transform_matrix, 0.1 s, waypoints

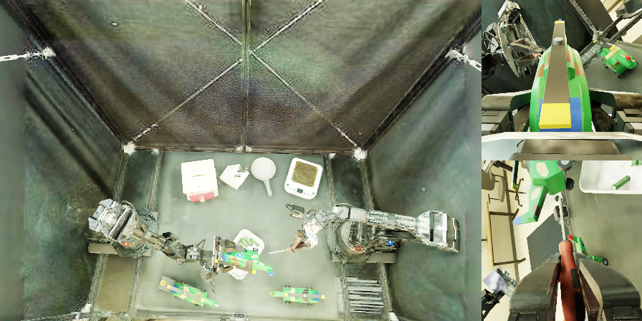R -74 -185 214, -55 68 -48, 55 -14 -83, 13. L -101 0 174, -1 -99 -10, -73 8 -68, 53. Camera -216 -3 1244, 43 1 -90, 3 -100 0
right matrix: 0.632 0.546 -0.550 -0.074 0.717 -0.143 0.682 -0.185 0.294 -0.825 -0.482 0.214; gripper: 0.013
left matrix: -0.685 -0.729 -0.015 -0.101 -0.064 0.080 -0.995 0.000 0.726 -0.680 -0.102 0.174; gripper: 0.053

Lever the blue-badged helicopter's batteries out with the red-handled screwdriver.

right matrix: 0.637 0.547 -0.543 -0.058 0.711 -0.144 0.689 -0.166 0.298 -0.825 -0.481 0.221; gripper: 0.000
left matrix: -0.684 -0.730 -0.017 -0.102 -0.061 0.081 -0.995 0.000 0.727 -0.679 -0.100 0.174; gripper: 0.011
